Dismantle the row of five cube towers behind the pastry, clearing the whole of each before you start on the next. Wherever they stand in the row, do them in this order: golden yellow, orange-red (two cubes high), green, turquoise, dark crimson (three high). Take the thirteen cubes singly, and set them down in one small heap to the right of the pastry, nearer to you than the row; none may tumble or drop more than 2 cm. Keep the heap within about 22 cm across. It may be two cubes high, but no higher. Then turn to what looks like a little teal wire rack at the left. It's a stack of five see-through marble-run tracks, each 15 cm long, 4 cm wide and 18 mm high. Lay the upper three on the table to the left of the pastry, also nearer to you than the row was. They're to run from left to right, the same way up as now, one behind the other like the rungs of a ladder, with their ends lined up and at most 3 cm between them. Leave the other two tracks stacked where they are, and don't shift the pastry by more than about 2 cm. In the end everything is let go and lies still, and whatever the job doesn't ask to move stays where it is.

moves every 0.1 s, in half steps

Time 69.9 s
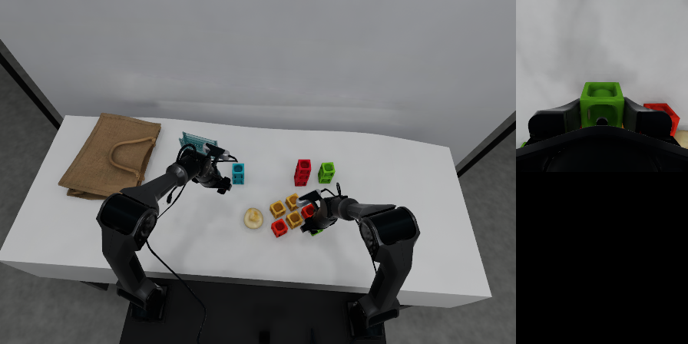C560 R549760349493599511411499455043 L465734376511597523410500543066

R497538493
R499532497
R498530499
R501530498
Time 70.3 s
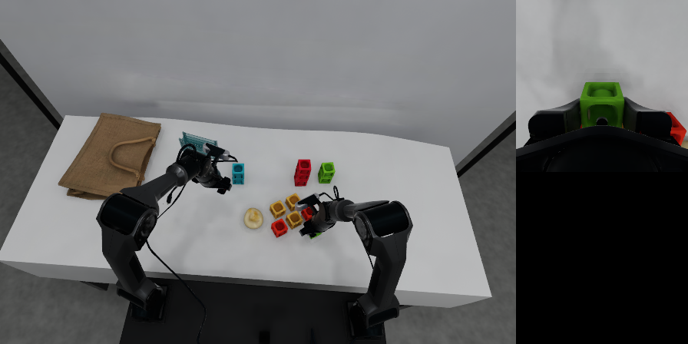C560 R549765348493599511412499453043 L465734376511597523410500543066

R501526498
R501524498
R501524498
R502522497
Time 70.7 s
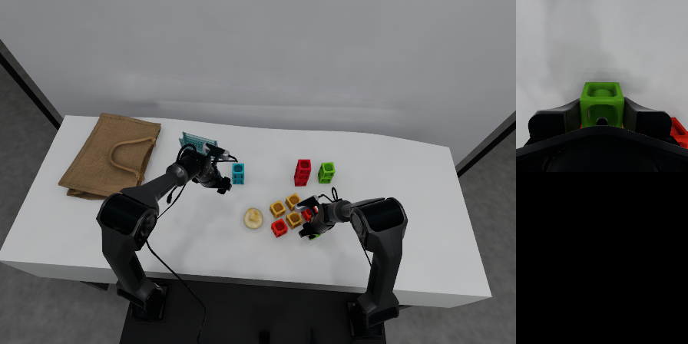C560 R549768348493599511412499453043 L465734376511597523410500543066

R502520497
R502514497
R502510497
R502506497
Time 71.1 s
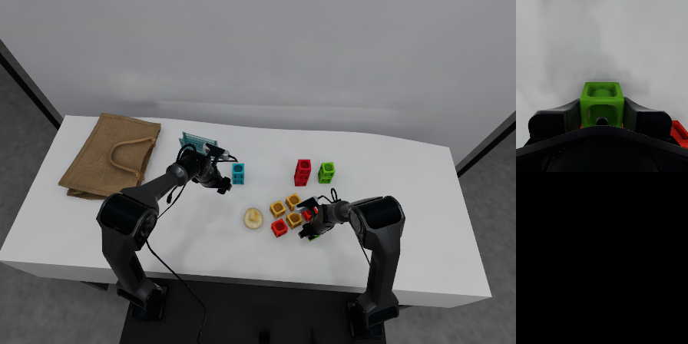C560 R549770348492599511412499453043 L465734376511597523410500543066

R502506497
R502506497
R502506497
R502506497501500498514
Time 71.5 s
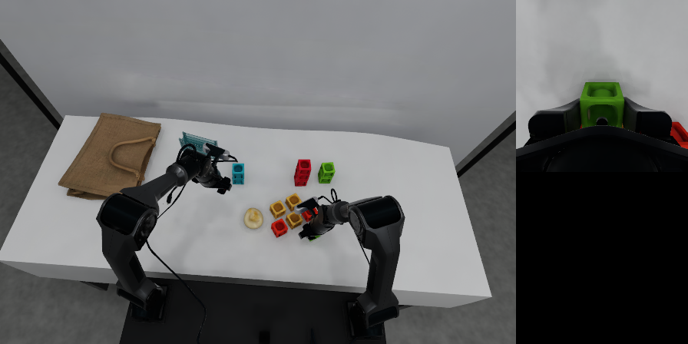C560 R549770348493599511412499453045 L465734376511597523410500543066

R501504498500500500509
R500502500500502500505
hold
hold
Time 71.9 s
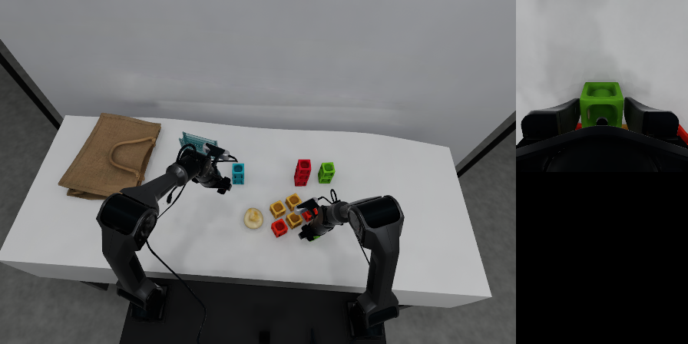C560 R549770348493599511411499454052 L465734376511597523410500543066

hold
R500474500
R501450503
R507428519500502500511
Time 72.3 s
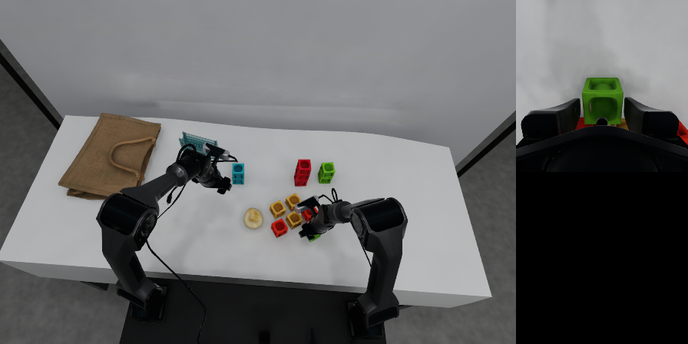C560 R549766348493599512411499454055 L465734376511597523410500543066

R515418536498506499511
R522428557500512500521
R528438571500516500516
R532452576500518500517
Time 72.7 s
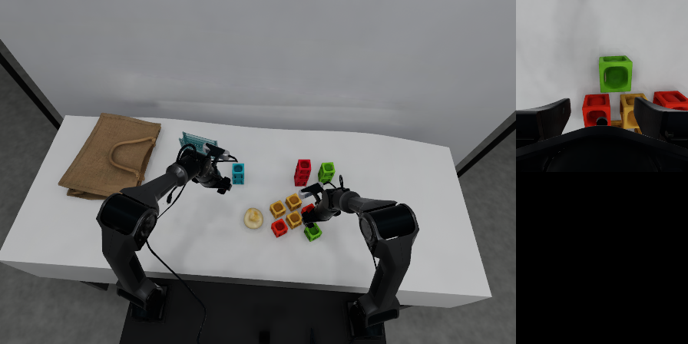C560 R551756357493599512409499459080 L465734376511597523410500543066

R534460580498518499510
R536470576498520499505
R537476575497520498500
R536480576497520498500
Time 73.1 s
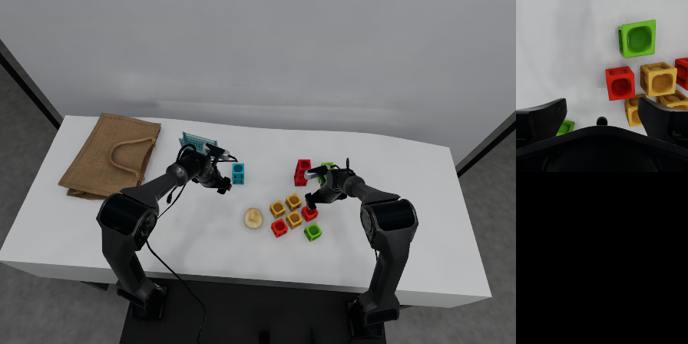C560 R556752370495599512405499468087 L465734376511597523410500543066

R535482578497522498500
R538482577497522498500
R538482577498520499500
R538482577497518501500
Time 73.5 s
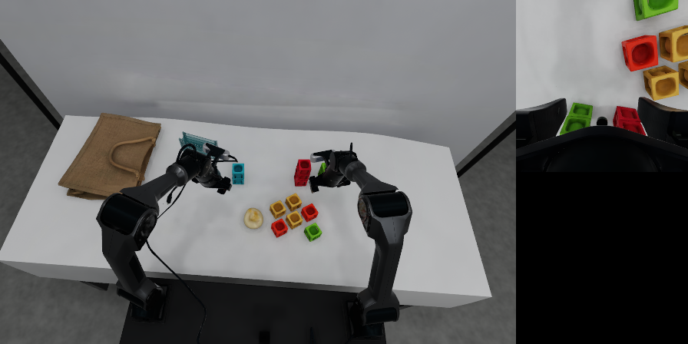C560 R560750384497599512402499479087 L465734376511597523410500543066

R538482577497518501500
R529486550498512499500
R526488544498510499500
R525490542498508499500
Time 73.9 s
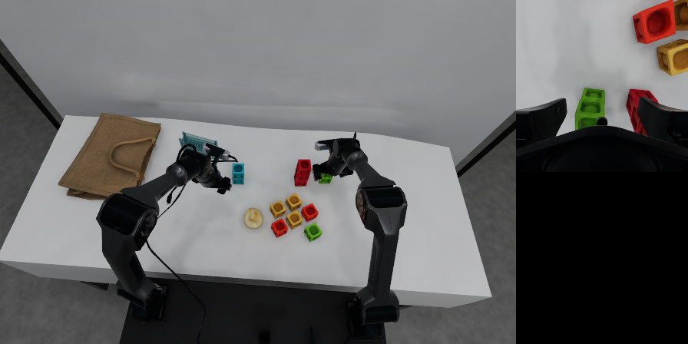C560 R564749394497599511401499485087 L465734376511597523410500543066

R525488545498508499500
R522488531498506499500
R520492525
R518494524
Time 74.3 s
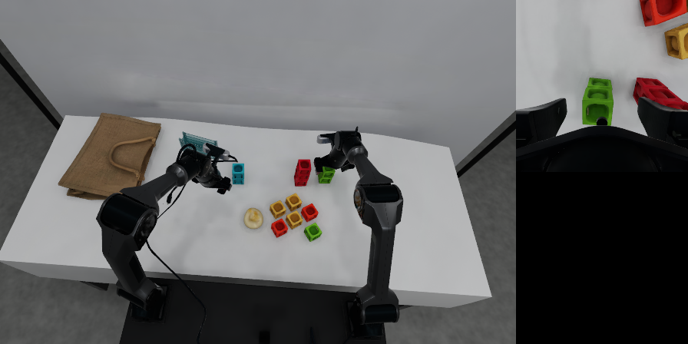C560 R566749399497599511401499487087 L465734376511597523410500543066

R518496524
R517494521
R517494518
R517492518
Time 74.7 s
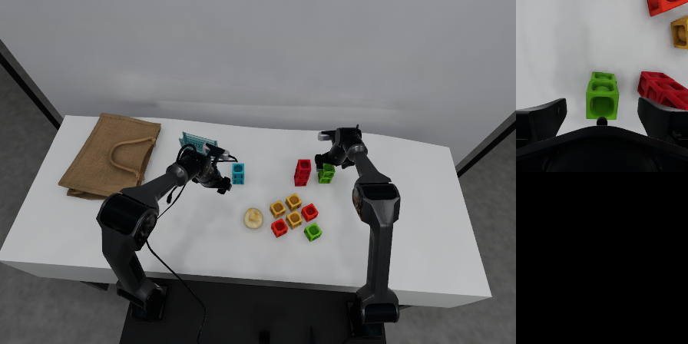C560 R567750403498599511401499488087 L465734376511597523410500543066

R517492518
R516492515
R513492509
R511492505
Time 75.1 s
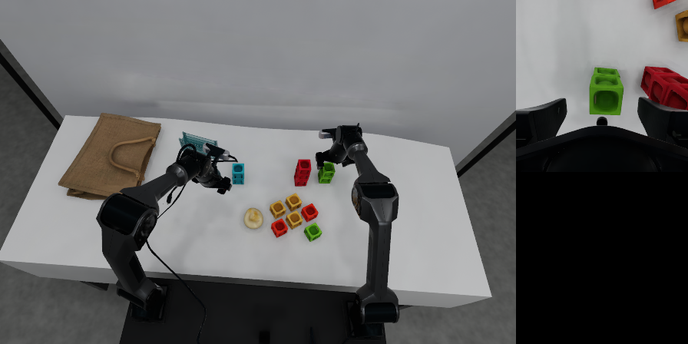C560 R568751405498599510401499489087 L465734376511597523410500543066

R511490502
R511490502
R511490502
R511488502
R508490503
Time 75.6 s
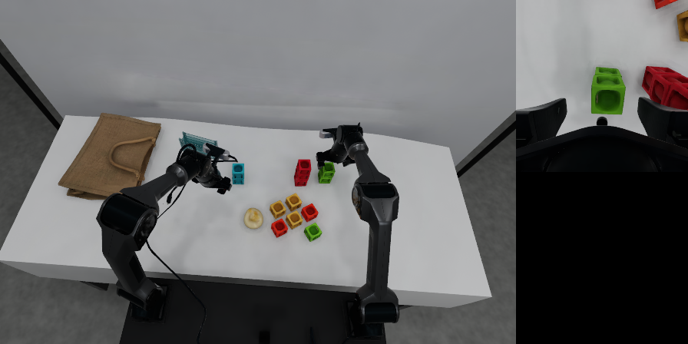C560 R569750405498599511401499489087 L465734376511597523410500543066

R505492503
R502494501
hold
hold
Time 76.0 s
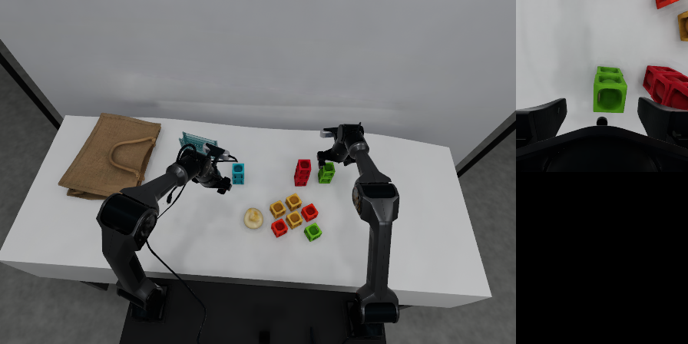C560 R569750405498599511401499489087 L465734376511597523410500543066

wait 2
R502512501500496500500
R503522499497490501500
R503528499496488499500
R503526499496492499500
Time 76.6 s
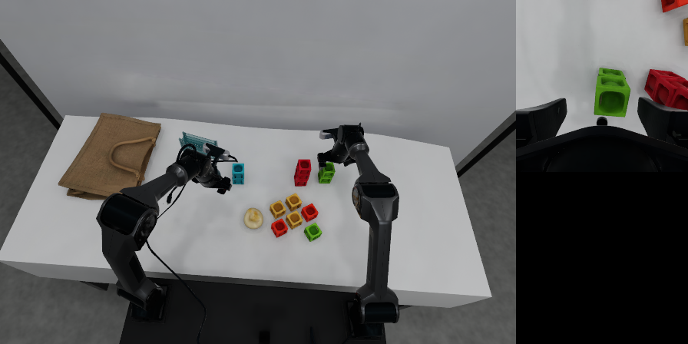C560 R570752405498600509401500484087 L465734376511597523410500543066

R500524500
R498522499
R499522502497500501500
R498526499
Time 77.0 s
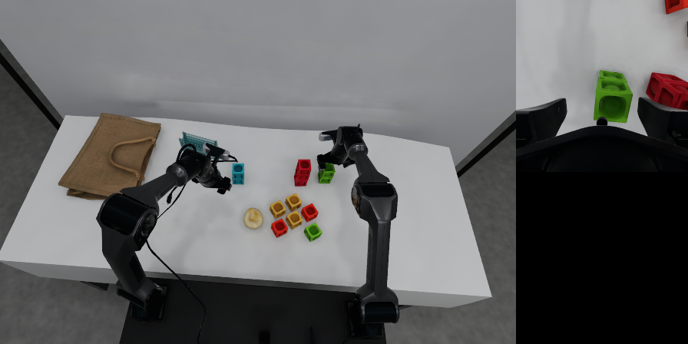C560 R570754405498600508401499483087 L465734376511597523410500543066

R497528501
R498520499
R499514502
R498510503
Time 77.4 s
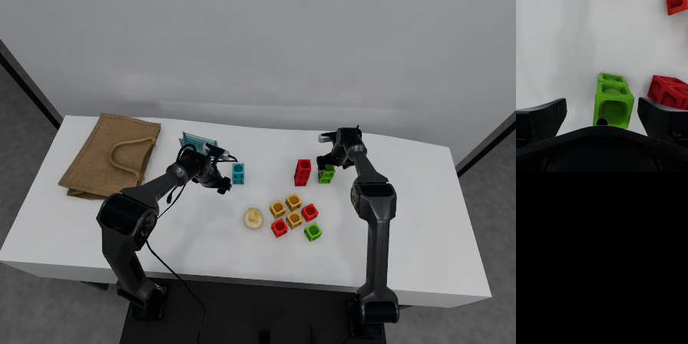C560 R570756405498600507401499483087 L465734376511597523410500543066

R498510503
R498510503
R498510503499500502482
R498506503499500502482
R499502502500500500460
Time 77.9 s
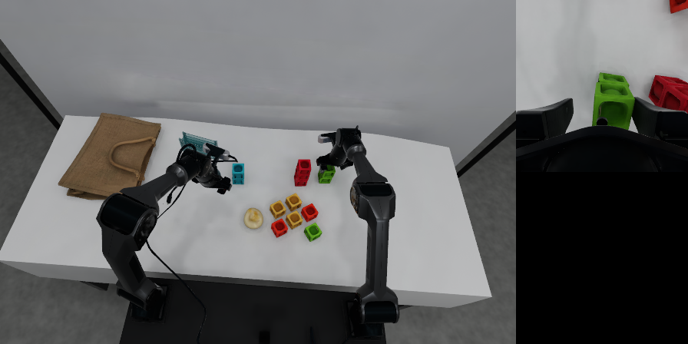C560 R570757405498600507402499483063 L465734376511597523410500543066

R498500499500500500460
R499500497500500500472
R498500499499500502485
R498500499499500502485
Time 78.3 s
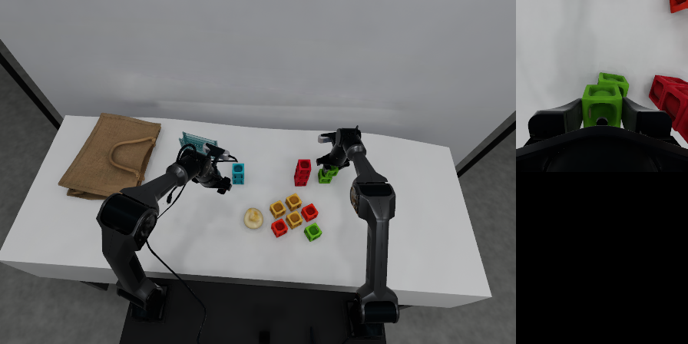C560 R570757405498600507402499482043 L465734376511597523410500543066

R499500497500500500485
R499474497
R499450494
R489434476
R479424460500498500490
R467438445500496500490
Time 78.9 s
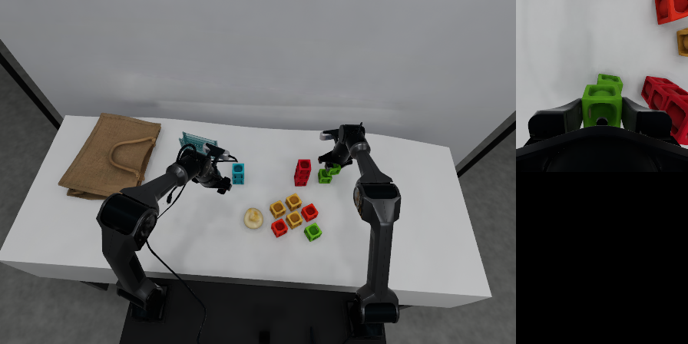C560 R569748401498600507402499482043 L465734376511597523410500543066

R459458435500492500490
R452474431500492500490
R454482432502492501490
R453486433502492501490
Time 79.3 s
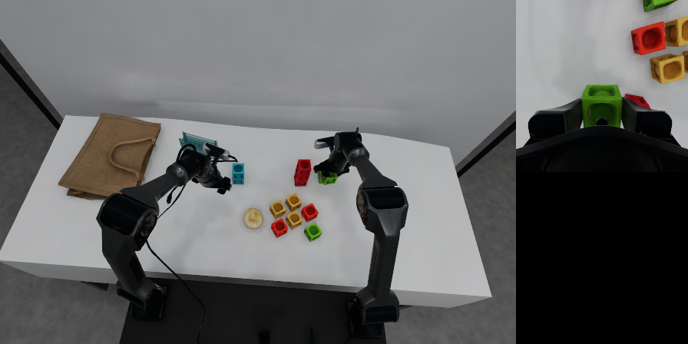C560 R563744388498600505403499477043 L465734376511597523410500543066

R453486433503492499490
R451490432504492501490
R452492431504490501490
R454496432503490502490
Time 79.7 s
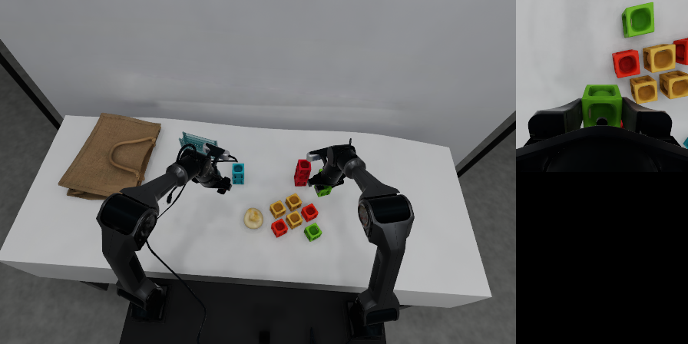C560 R556742376497600505404499471043 L465734376511597523410500543066

R454498432502490501490
R454500432502490501490
R452502431502492501490
R455506430504492501490
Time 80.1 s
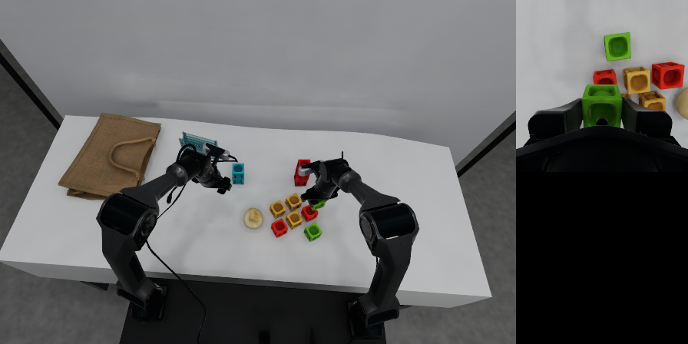C560 R549743364497600504406499465044 L465734376511597523410500543066

R455510430504492501490
R456516433502492501490
R457520434502490501490
R459528435502490501490
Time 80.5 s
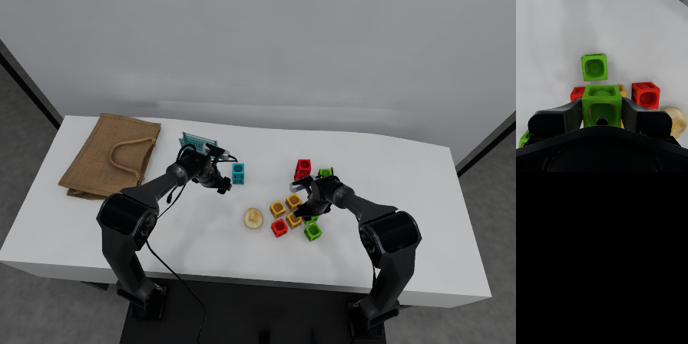C560 R543746351497600504409498459044 L465734376511597523410500543066

R460534438504492501490
R462544444504494501490
R466554449504494501490
R475560465502494501490
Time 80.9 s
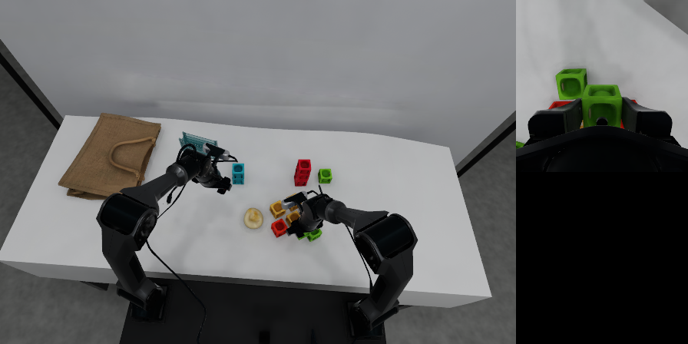C560 R537753342496600505411499455044 L465734376511597523410500543066

R484562477
R488556485
R492536490
R494530491
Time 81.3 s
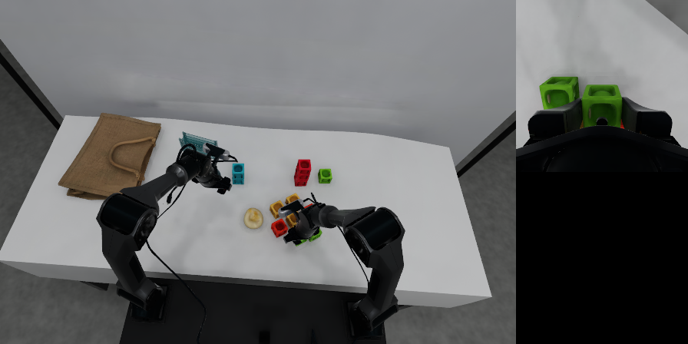C560 R536761340496600505411499454044 L465734376511597523410500543066

R496530495
R497532493
R497528493
R497524493500500500490
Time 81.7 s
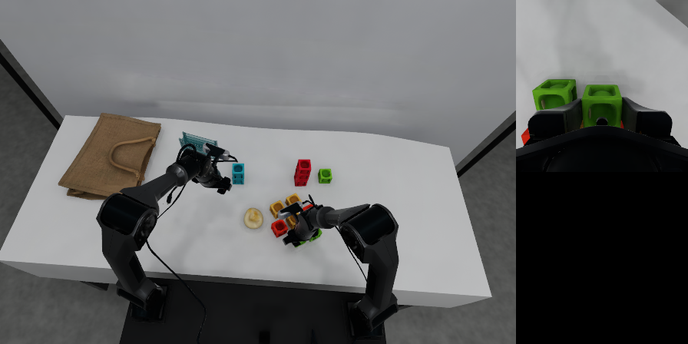C560 R536764340496600506411499454044 L465734376511597523410500543066

R497524493
R497524493
R497522493
R497514493
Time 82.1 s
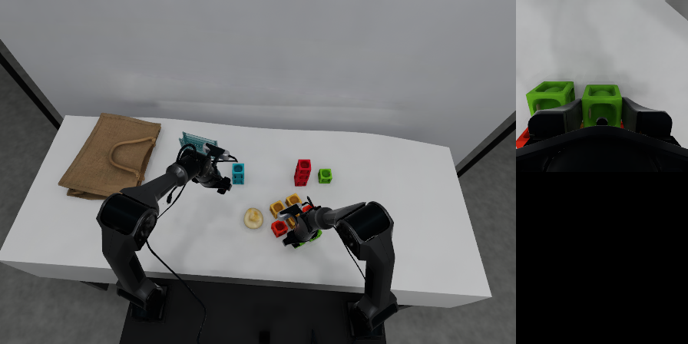C560 R536767340496600506412499453044 L465734376511597523410500543066

R499510494
R499506494
R499506494
R497506493
R498506492
R499506494498500499514
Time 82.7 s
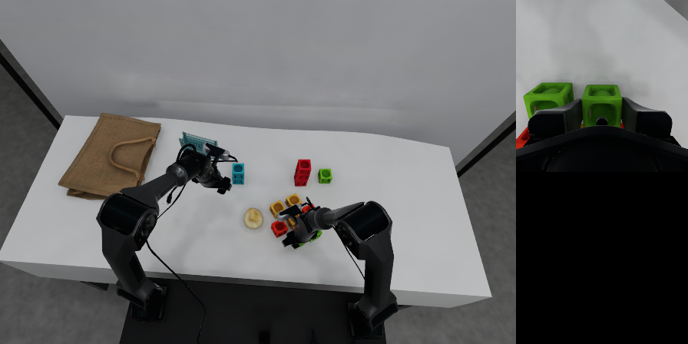C560 R535768339496600506412499453045 L465734376511597523410500543066

R501504496498500499509
R499504497500500500505
hold
hold
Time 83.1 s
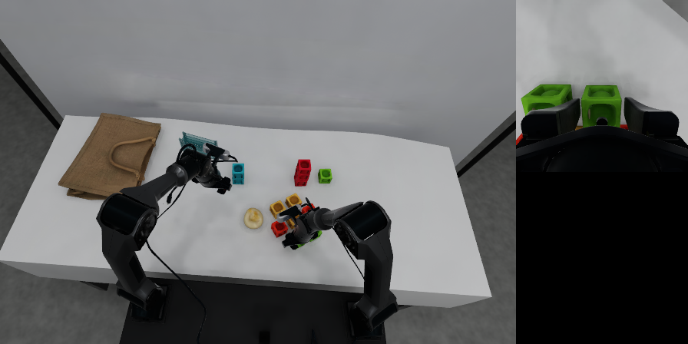C560 R535768339496600506412499453052 L465734376511597523410500543066

hold
hold
R502474501
R502448501
R513430516500504500510
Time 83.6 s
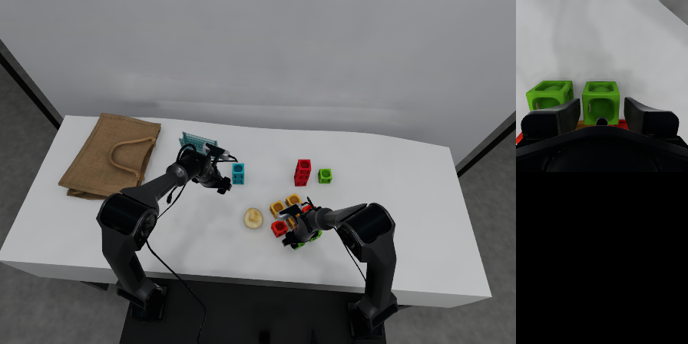C560 R535766339495600506412499453052 L465734376511597523410500543066

R528424530500508500510
R540440552500510500520
R548454565503512499516
R554470571503512499518
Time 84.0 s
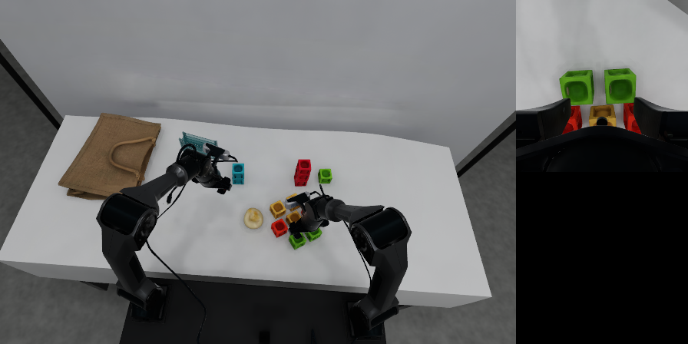C560 R541756346496600506408499460079 L465734376511597523410500543066

R556480572504514501511
R557488573503514502505
R557496571502516501500
R557500571500516500500
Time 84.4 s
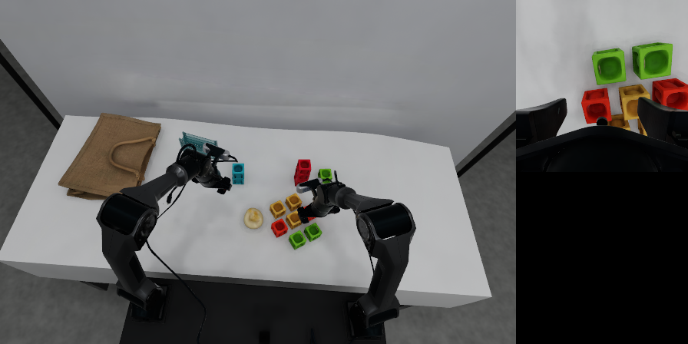C560 R550755358496600509405499469086 L465734376511597523410500543066

R555502569500518500500
R554502571502518501500
R554502574503518499500
R552502574503518499500
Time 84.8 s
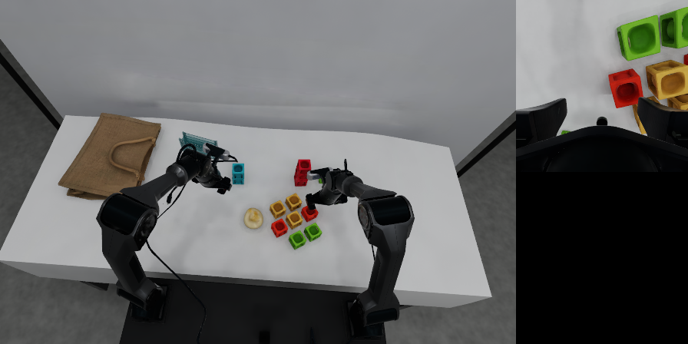C560 R558757370497599510402499480086 L465734376511597523410500543066

R551500576502518501500
R548500577502518501500
R547500578502518501500
R538500580503518499500
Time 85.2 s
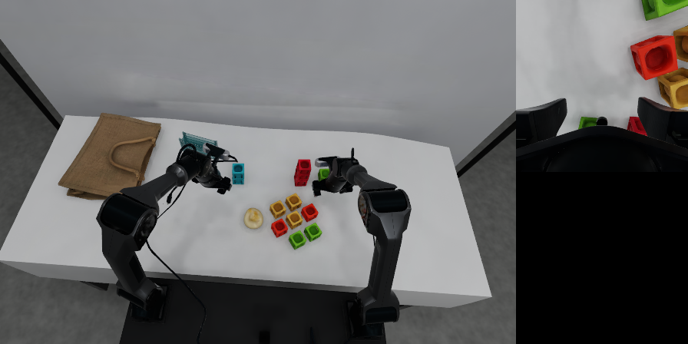C560 R565759383497599511401499489086 L465734376511597523410500543066

R533498581503516499500
R523496556500512500500
R519494551500508500500
R516494549498506499500
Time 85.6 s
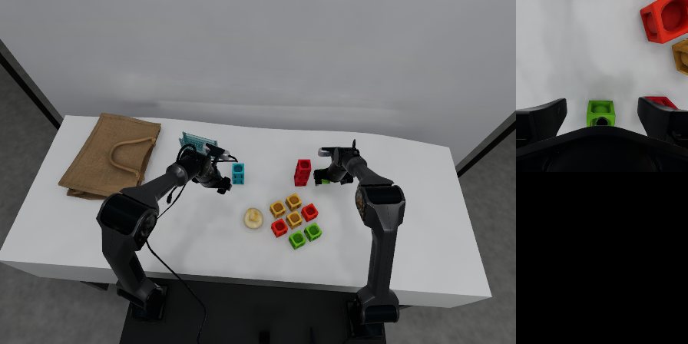C560 R567760393497599512400498495086 L465734376511597523410500543066

R515494550501506498500
R515492536
R515494529
R515496529
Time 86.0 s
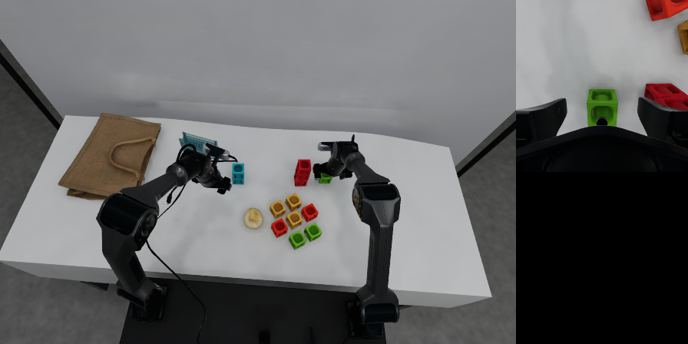C560 R567760399498599512400498497086 L465734376511597523410500543066

R515496529
R517494525
R516492523
R515492522
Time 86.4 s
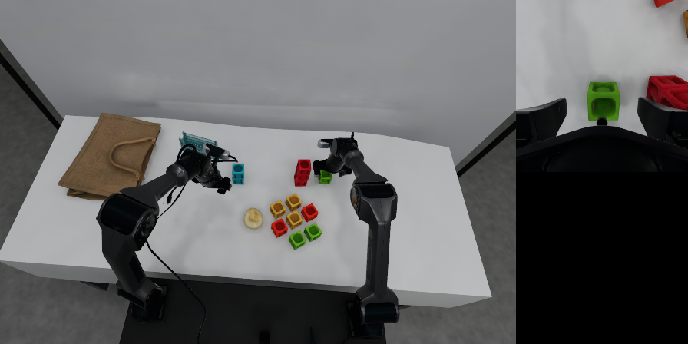C560 R567761402498599512400498498086 L465734376511597523410500543066

R515492522
R516492520
R515492514
R515490510
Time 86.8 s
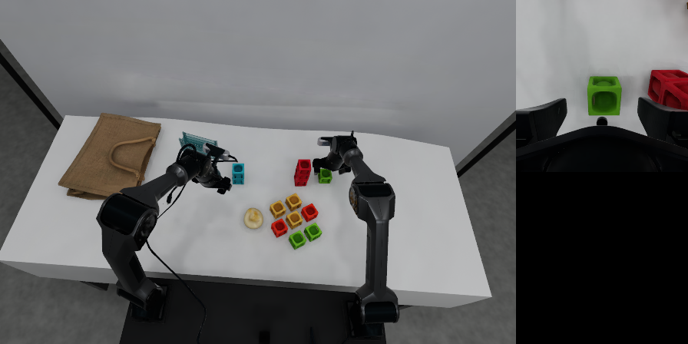C560 R567762404497599512400498498086 L465734376511597523410500543066

R513490506
R514488504
R514488504
R514490504
